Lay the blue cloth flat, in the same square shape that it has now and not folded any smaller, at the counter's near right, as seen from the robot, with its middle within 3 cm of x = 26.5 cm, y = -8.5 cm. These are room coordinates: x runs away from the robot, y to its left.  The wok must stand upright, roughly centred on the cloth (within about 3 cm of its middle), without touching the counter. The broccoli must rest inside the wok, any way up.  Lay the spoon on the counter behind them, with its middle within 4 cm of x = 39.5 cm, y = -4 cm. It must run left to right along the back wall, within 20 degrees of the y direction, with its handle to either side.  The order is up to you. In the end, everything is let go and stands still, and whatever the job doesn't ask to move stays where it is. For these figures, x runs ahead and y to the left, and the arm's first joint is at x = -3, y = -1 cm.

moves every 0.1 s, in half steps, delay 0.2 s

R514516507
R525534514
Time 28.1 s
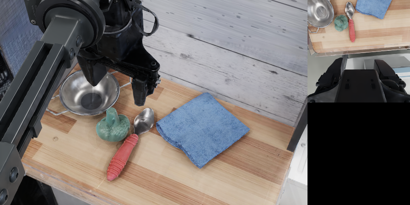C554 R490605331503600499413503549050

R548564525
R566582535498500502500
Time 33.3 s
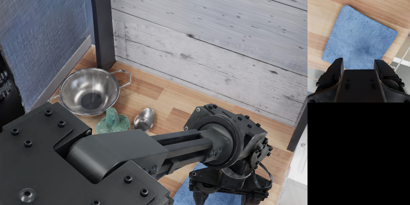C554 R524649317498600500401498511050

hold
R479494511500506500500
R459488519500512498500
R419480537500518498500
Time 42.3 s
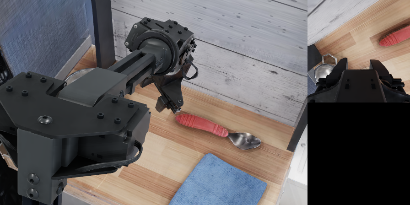C554 R496644359478595522434469568036

R443504514509418521500
R463532507503454514500
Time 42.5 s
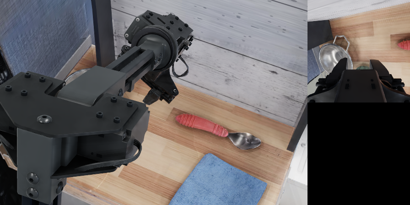C554 R491641361465592519418460541036

R484546503500488506500
R492532497
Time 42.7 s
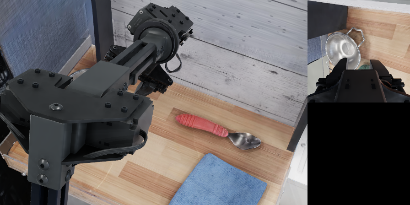C554 R487643362457589512414455524036

R494510500
R494500500
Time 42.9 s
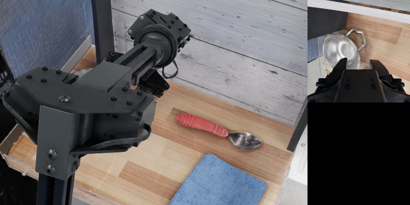C554 R487647362456589512414455524036

R494500500
R492500501
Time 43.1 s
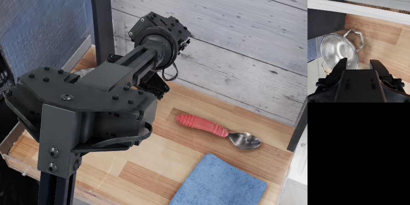C554 R487647362456589511414455524036

R494500500
R494502500
R496500500
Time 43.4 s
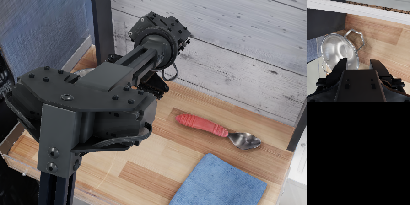C554 R487647362456589512414455524036

hold
hold
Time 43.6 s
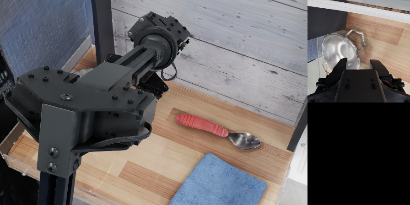C554 R487647362456589512414454523036

hold
R492516499500500500489
R484532503500500500489
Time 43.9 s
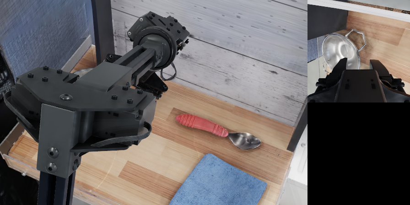C554 R487647362456589512414454523036

R482534503498498500493
R482530501
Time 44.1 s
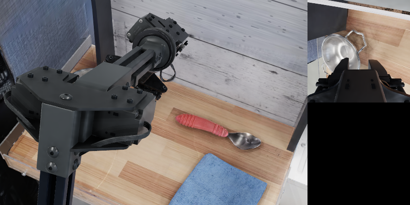C554 R486650363456589513414454523026

R490516499
R498506500
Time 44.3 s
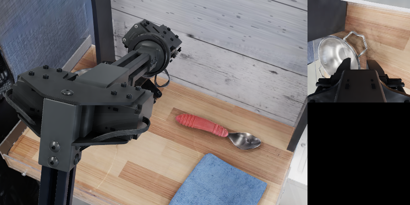C554 R484653363456589512414454523025

hold
hold
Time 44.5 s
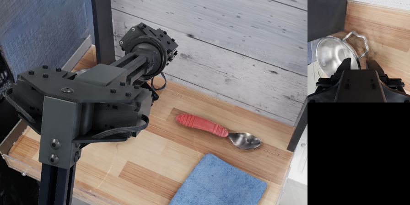C554 R483653363456589511414454523025

R500500502500500500476
R500500502500500500476
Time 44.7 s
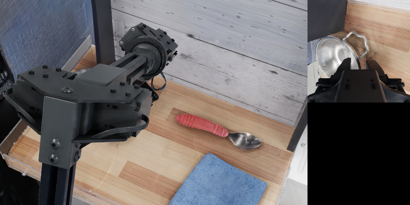C554 R483653363456589511414454523018

R500500502502500500490
R500500500500500500495
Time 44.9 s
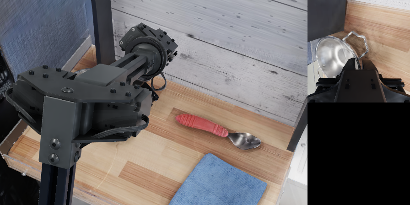C554 R483653362456589511414454523006

R502500500500502500495
R502500500500502500495
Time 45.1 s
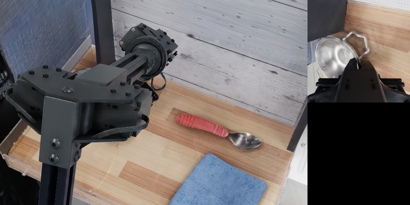C554 R483653363456589511414454523006

R500480500
R500460500
R504438500
R506420498
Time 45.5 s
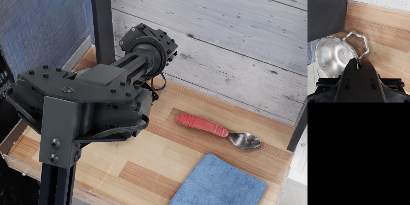C554 R483651362455589510415454524006

R506442502
R506470504
